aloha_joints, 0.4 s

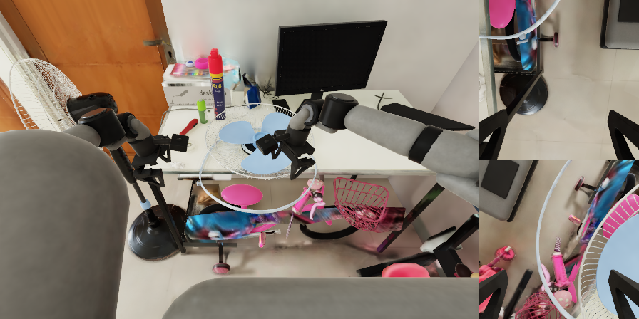R joints -42 30 -49 -92 -25 13 -83, 523 -52 145, -12 20 -97, 89 46 -1, 89. L joints -24 63 -26 -106 -13 19 -76, 505 289 146, 1 -21 -98, -100 -2 -1, 89. Torso joints 638. Base. Camera 64 58 644, 70 2 -72, 1 -100 -3
[-0.413, 1.094, -0.460, -1.857, -0.219, 0.326, -1.332, 0.99, -0.726, 0.525, -0.852, -1.603, -0.429, 0.229, -1.440, 0.99, 0.638, 0.000, 0.000, 0.000]

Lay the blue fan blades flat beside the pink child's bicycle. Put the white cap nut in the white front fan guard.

[-0.413, 1.094, -0.459, -1.857, -0.219, 0.326, -1.332, 0.99, -0.726, 0.525, -0.852, -1.603, -0.430, 0.229, -1.440, 0.99, 0.638, 0.021, 0.001, -0.002]
